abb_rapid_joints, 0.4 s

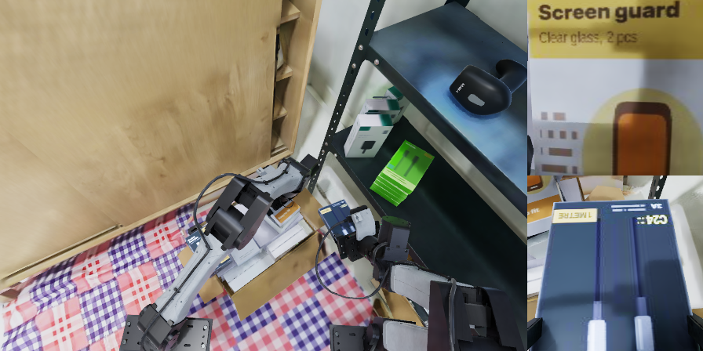R joints -4 82 14 18 -20 -21, 283 -213 396, 63 30 -71, 42 -91 -1, 83. L joints -37 153 117 -55 -18 -81, 416 1 305, 17 27 -95, 69 -72 -8, 98. Camera -8 31 1226, 49 1 -87, 4 -100 2
T_ROB_R: MoveAbsJ [-4.3,81.5,13.7,18.4,-20.4,-21.2], vmax, fine, tool0;
T_ROB_R: g_MoveTo 82.6;
T_ROB_L: MoveAbsJ [-37.3,153.4,117.1,-55.4,-18.5,-81.0], vmax, fine, tool0;
T_ROB_L: g_MoveTo 98.2;

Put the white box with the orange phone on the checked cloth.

T_ROB_R: MoveAbsJ [-4.0,80.8,13.2,18.4,-20.5,-22.1], vmax, fine, tool0;
T_ROB_R: g_MoveTo 61.4;
T_ROB_L: MoveAbsJ [-37.2,153.9,117.4,-56.2,-18.3,-80.9], vmax, fine, tool0;
T_ROB_L: g_MoveTo 67.8;
